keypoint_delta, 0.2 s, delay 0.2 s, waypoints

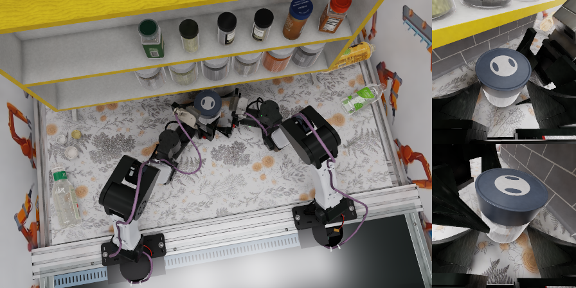R 2 1099 358, -97 6 22, 21 -12 97, 94. L -31 1064 351, 57 7 82, 82 -7 -56, 94. Camera 1130, 0 98 22, 100 0 0

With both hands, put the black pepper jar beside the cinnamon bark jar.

R499501501499498495500495504 L501499500502501499494501502
